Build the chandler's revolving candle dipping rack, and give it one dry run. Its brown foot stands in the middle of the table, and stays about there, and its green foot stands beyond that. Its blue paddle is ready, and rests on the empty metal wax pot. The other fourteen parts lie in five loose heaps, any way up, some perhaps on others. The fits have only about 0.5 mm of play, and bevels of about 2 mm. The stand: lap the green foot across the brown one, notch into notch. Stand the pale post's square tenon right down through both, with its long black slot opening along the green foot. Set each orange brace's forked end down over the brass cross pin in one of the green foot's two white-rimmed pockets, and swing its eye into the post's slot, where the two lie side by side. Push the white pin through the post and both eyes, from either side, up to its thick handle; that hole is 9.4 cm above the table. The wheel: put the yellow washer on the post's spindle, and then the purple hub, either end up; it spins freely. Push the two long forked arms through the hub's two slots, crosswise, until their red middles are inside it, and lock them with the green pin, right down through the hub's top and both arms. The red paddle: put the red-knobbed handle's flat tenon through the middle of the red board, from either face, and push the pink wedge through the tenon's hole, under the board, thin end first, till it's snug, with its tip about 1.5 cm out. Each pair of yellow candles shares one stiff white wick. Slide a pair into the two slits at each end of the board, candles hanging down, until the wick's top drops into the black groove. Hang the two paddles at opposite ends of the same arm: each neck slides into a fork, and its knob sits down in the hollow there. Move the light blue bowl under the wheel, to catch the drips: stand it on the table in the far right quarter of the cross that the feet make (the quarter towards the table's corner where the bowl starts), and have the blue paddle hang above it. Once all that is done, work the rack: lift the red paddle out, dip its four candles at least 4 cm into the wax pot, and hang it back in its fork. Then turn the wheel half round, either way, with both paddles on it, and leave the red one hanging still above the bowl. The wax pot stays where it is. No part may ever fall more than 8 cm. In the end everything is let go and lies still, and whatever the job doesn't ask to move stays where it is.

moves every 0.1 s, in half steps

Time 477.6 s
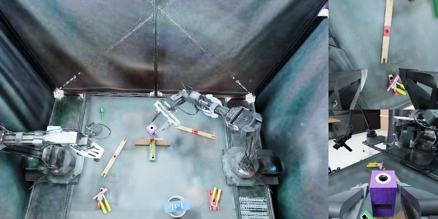C565 R489751338432525431571500429036 L425765309514599500407513535050

L503528494514500498500
L505548489525504497500
L508562485533504496500
R500504498 L508572483539506494500
L510574483541506493500
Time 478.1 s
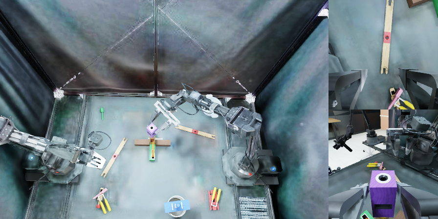C565 R489752338432525431571500429036 L427776306518596521407509537050

L508576487543506493496
L508576487545508493500
L508574487543508493500
L507566491541508493500
L504546496529506495500
